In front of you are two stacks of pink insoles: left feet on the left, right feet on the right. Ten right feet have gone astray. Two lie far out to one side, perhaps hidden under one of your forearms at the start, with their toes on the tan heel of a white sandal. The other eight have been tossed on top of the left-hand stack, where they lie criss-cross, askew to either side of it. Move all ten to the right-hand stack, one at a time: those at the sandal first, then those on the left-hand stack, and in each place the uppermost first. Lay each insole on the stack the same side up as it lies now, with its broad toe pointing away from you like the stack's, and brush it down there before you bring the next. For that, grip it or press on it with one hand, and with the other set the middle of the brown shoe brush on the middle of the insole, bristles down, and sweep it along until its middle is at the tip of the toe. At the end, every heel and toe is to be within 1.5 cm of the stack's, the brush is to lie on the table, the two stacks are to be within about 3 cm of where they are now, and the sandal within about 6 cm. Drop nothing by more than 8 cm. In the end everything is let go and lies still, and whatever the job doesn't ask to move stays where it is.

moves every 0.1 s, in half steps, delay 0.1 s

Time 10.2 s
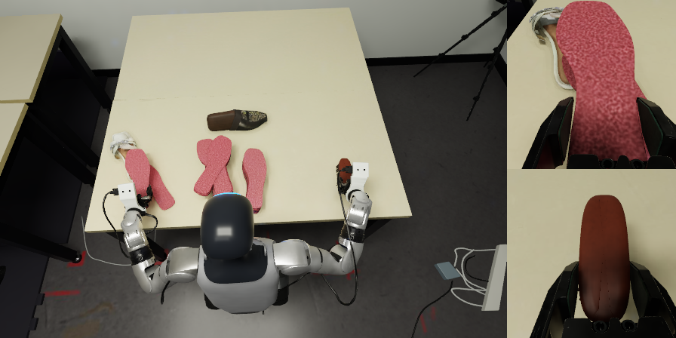C563 R578735363502560580600501496043e562717289 L396740359487539591599501514056e420732278

R459454516502474502490 L575462513502506500490
R461456514502474502490 L582466512502508500490
R463456514502474502490 L588472510500512500490
R463456514502476502490 L588478508500512502490
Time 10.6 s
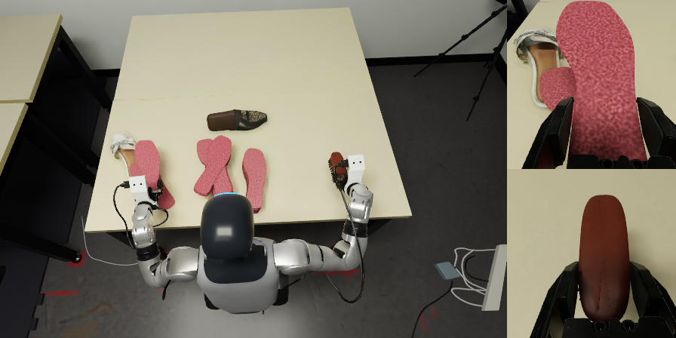C563 R571728365490559580599501512043e564712291 L408732362489537592599501512056e422733282

R463464514502476502490 L588482508500512502490
R461474514502476502490 L592488506500514502490
R463482514502476502490 L592490504500514502490
R463486516504474502490 L594496502500516502490
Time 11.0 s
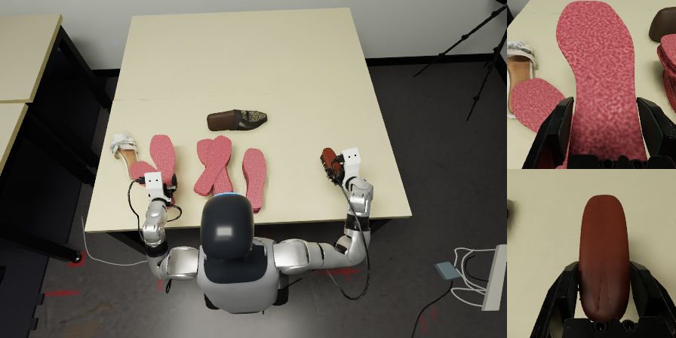C563 R565723367478560577596502527043e565708294 L422728363494535594600502506056e426736288

R465490516504474500490 L596500502498516502490e523510525
R465492514504476500490 L596504502498516502490e521508523
R467492515502476500490 L600504502498518502490
R467492515502476500490 L600504502500518500490
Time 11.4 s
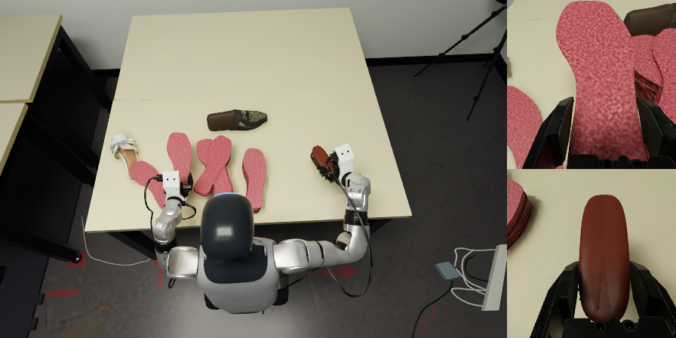C563 R557723369465559573591503542043e565706296 L436727364499534594600504500056e431738293

R469492515502476500490 L600502500500518502490
R467494515502476500490 L598504500498516502490
R469494515504478500490 L598504500498516504490e537504528
R469494515504478498490 L596506500498516504490e529500521
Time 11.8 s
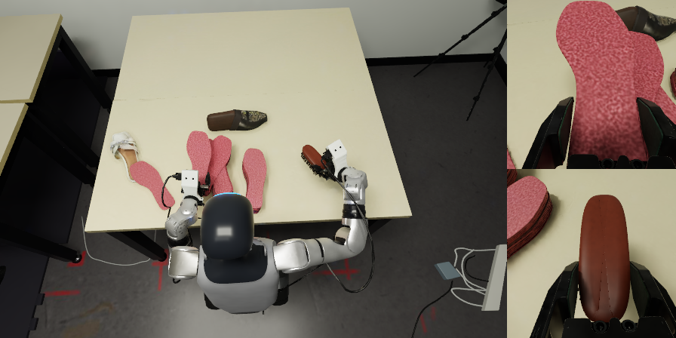C563 R550723371453559566582503557043e564705300 L453726365506534594600505492056e439739299

R469494515502478500490 L600510498496516502490
R467494515502476500490 L604510497496514500490
R469496515502476500490 L600508494496512502490
R467496515502476500490 L594510492494510506490
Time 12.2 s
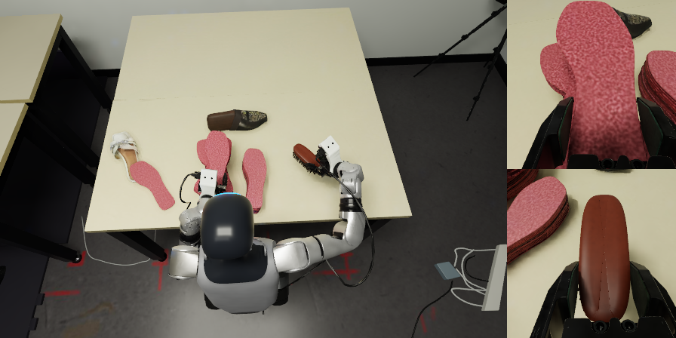C563 R545723373445558559574503567043e563704304 L466727365512535593599504486056e445739302

R467496515502476500490 L597510490494510506490e543492520
R467496513502478500490 L597510488494510506490e537490518
R469498513502478500490 L593518480490510504490
R482496509502486502490e489496520 L569514481490508500490e532496503
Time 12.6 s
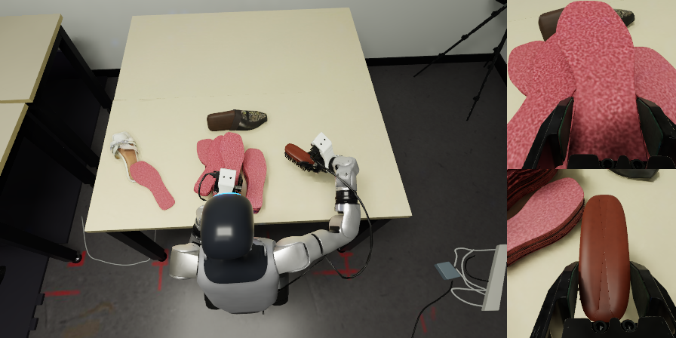C563 R539723375437559551564502577043e561704309 L479729364512539591598507484056e452739305

R494494508e495496512 L537508488496506502490e510496504
R502492504e500496504 L520500495500506502490e492496510
R492486508504494502490 L539506488496508500490
R490484508504494502490e495494512 L537504488496506500490e514496505
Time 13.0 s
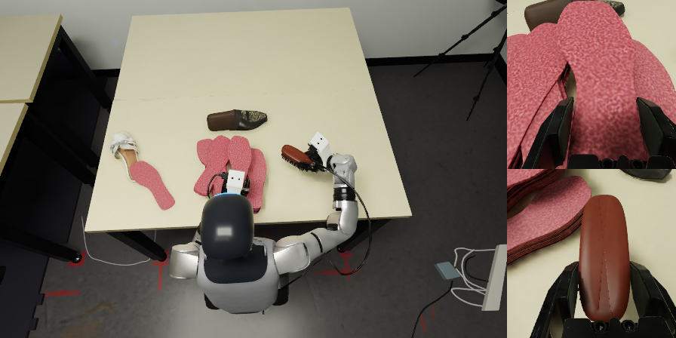C563 R537724375434559547560503580043e560704311 L484731363511542590598508484056e455738305

R494484508e496494508 L531502489496506498490e508496504
R492488508502496500490 L533504487496506500490
R494486508e496494510 L533504487498506500490e512498503
R496486508e496496508 L531502489498506500490e506496504
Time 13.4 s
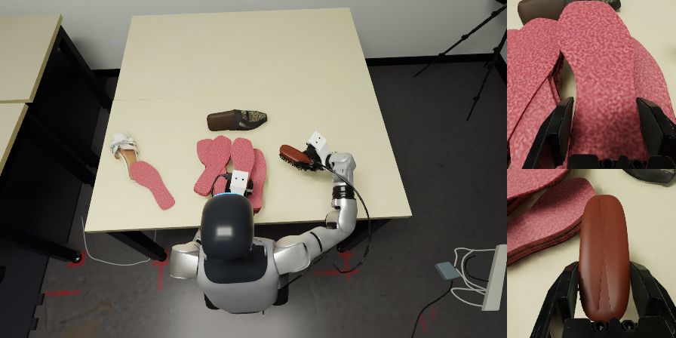C563 R536724376433559545557503582043e559703312 L487732362512544589598508483056e456738306

R494488508504496502490 L529504489498506502490
R494488508504496502490e496496508 L528502491498506500490e508496506
R492486510504494502490 L537504488496506500490
R494488508504496502490 L531502489498506500490
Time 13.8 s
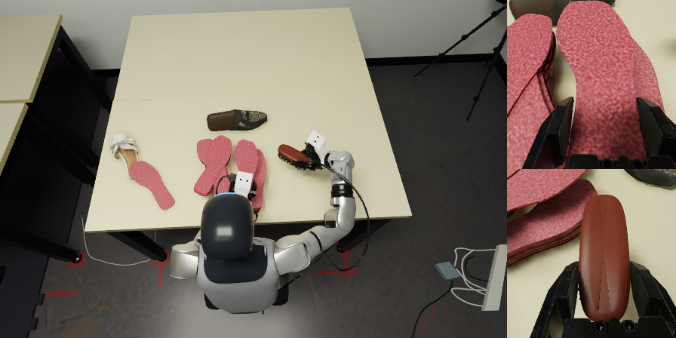C563 R535724376432559543555503583043e559703313 L489733361511546588598509483056e456738306

R496486508506498502490e498494506 L527500489498506500490e508496504
R490488508504494502490 L522500493
R484486509504490502490 L524502491
R481486511504488504490 L526502491
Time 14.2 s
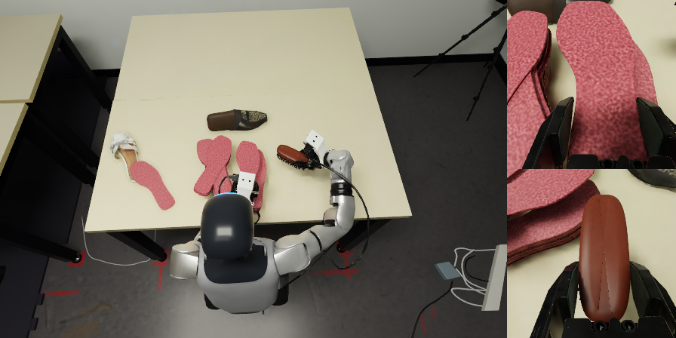C563 R533724377431559541552503585043e558703315 L491734360511547587598509483056e457737307

R484490509502490502490 L524500491
R490490508502494502490e493490512 L520500495e504498502
R490488508504494500490 L522500493
R486488509504492502490 L522500493
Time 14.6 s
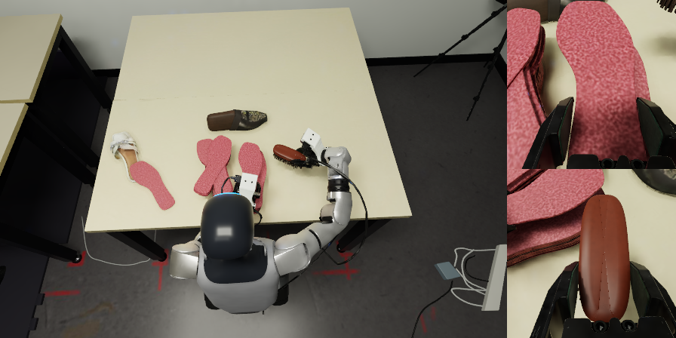C563 R531724377428559536547503588043e556702317 L493735360512548587598509482056e457737306

R488484509504492504490 L520498493
R492486508504496502490 L518496495
R500488506 L516494495
R496486506 L514496495
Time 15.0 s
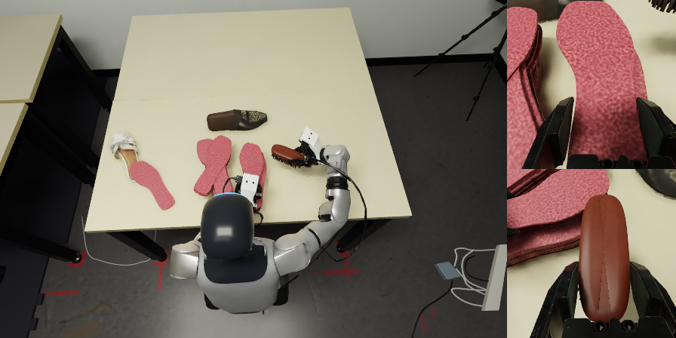C563 R530724378427559534544503590043e555701319 L494736359512548587598509482056e457737307

R498488506 L514494495
R498488506 L514494495
R500488506 L510496496
R500490504 L508496498
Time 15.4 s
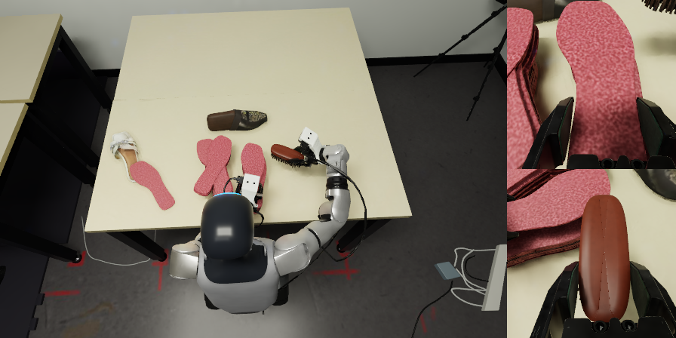C563 R529724378427559534544502590043e555701319 L495735359513547587598508481056e457737306

R500494502 L504498498
R500496500
R500496500
hold
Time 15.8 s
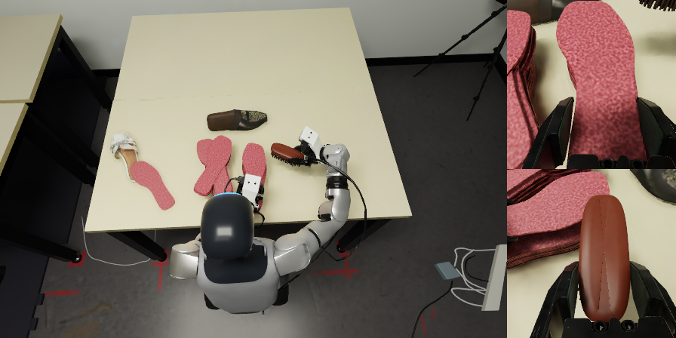C563 R529723379427558535544502590043e555701319 L496735359514547587598508480056e458737307

hold
hold
R472504491500490504490 L500506500498496500490
R470506491500490504490e498508500 L500506500e498500502
R449510482500482506490 L502512500
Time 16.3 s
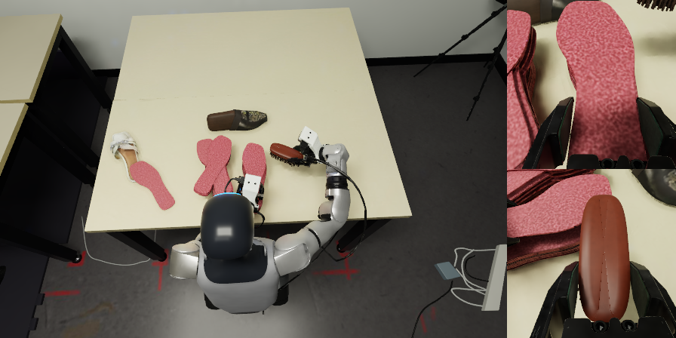C563 R527722378425557534542502591043e555701319 L496735359513547587598508480056e458737307

R459510484500486504490 L502510500
R441514477500478506490 L506512500498496500490
R431514475500476508490 L502514502498494500490
R439516477500478508490 L502512502
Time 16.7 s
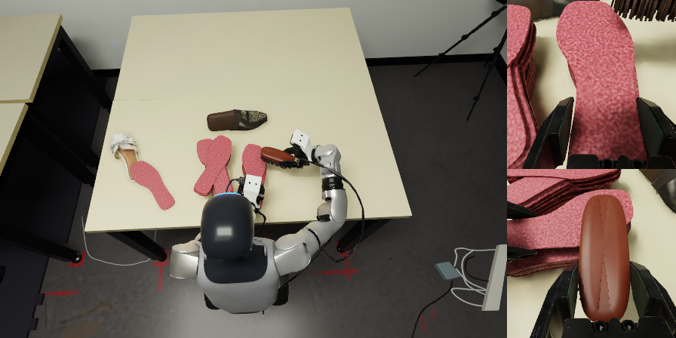C563 R519723375420554526532502595043e554704319 L496737359511548587598509483056e457737307

R445514478500480506490 L502512500498496500490
R467510486500488502490e496502502 L500508500e498500502
R463510484500486504490e496502504 L502508500
R465510484500486504490 L502508500498498500490
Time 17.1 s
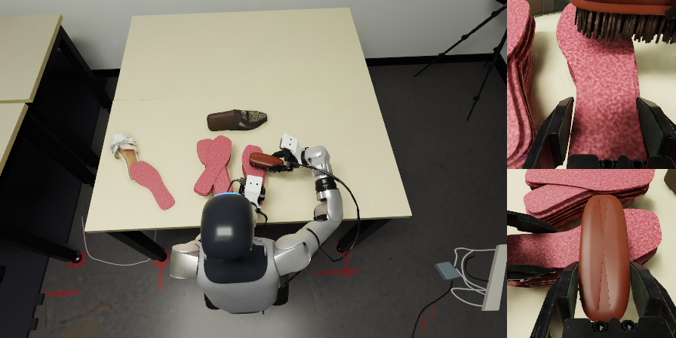C563 R511725372416552518523503597043e553706320 L496738359509548587598508485056e458737306

R457506484500484506490 L504508500
R470504491500490504490 L502506500
R478508493500494502490 L502504500
R482512493 L502504500498498500490
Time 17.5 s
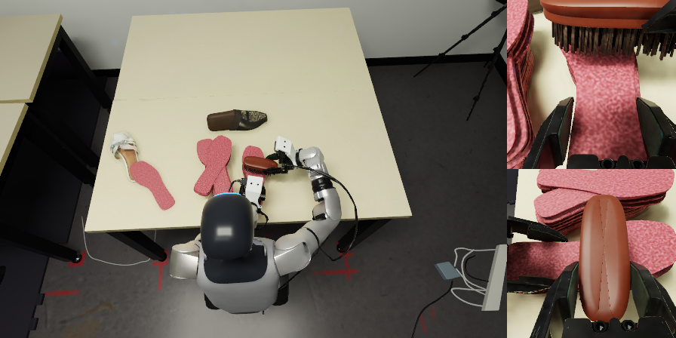C563 R506726370414550512517504599043e552707320 L496740359509549587599509485056e458737306

R482514489 L502506500
R484516489 L500508500
R486516489 L500506500498496500490
R486516491 L500506500
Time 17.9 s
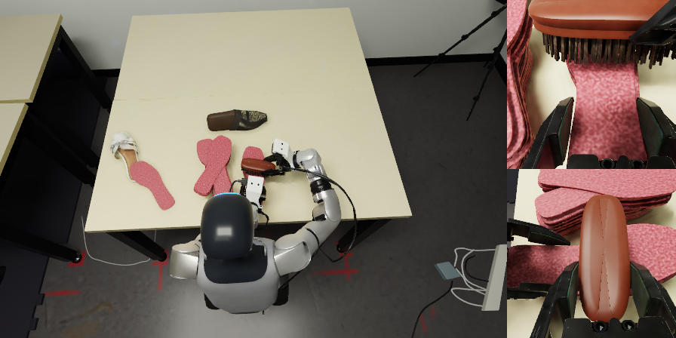C563 R504728369414550512516503599043e552708320 L497740359508549587599509486056e458737306

R486518491 L502506500
R488512493 L500506500
R492508494 L500504500
R494506496
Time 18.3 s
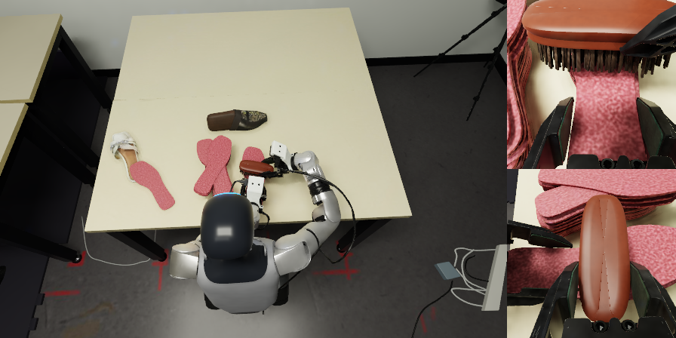C563 R502730368414550512516503599043e552709319 L497741359507550586599509487056e458737306

R496506496
R496504498
R496504498
R498504498
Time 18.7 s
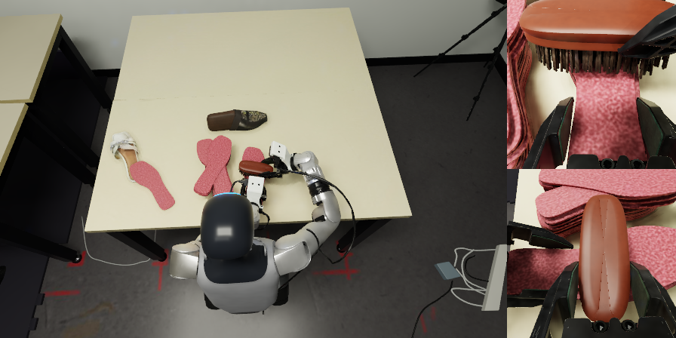C563 R502730368414550512515503599043e552709319 L497741359507550586599509487056e458737306

hold
hold
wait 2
R500510500500498500490 L500504500
R500518502502494500490 L500508500502500500490
